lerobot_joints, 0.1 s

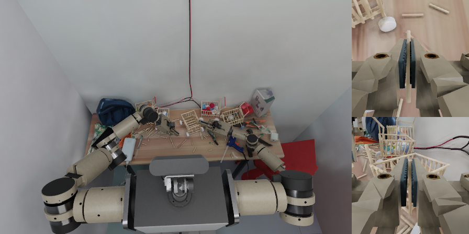R joints 124 -72 42 65 -65 27 -88, 504 -157 134, 52 82 -24, 85 -52 7, 4. L joints -140 -111 144 -49 -52 71 44, 456 -4 91, -7 -54 -84, -100 9 2, 3. Camera -147 7 1267, 52 -1 -85, -4 -100 -2
{"right_j1.pos": 124.3, "right_j2.pos": -72.0, "right_j3.pos": 42.2, "right_j4.pos": 64.6, "right_j5.pos": -65.5, "right_j6.pos": 26.6, "right_j7.pos": -87.6, "right_grip.pos": 5, "left_j1.pos": -139.6, "left_j2.pos": -110.8, "left_j3.pos": 144.1, "left_j4.pos": -48.6, "left_j5.pos": -52.5, "left_j6.pos": 70.8, "left_j7.pos": 44.2, "left_grip.pos": 4}

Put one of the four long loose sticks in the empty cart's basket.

{"right_j1.pos": 124.3, "right_j2.pos": -72.0, "right_j3.pos": 42.2, "right_j4.pos": 64.6, "right_j5.pos": -65.5, "right_j6.pos": 26.6, "right_j7.pos": -87.6, "right_grip.pos": 2, "left_j1.pos": -140.4, "left_j2.pos": -110.8, "left_j3.pos": 143.5, "left_j4.pos": -49.5, "left_j5.pos": -51.8, "left_j6.pos": 70.0, "left_j7.pos": 39.9, "left_grip.pos": 0}
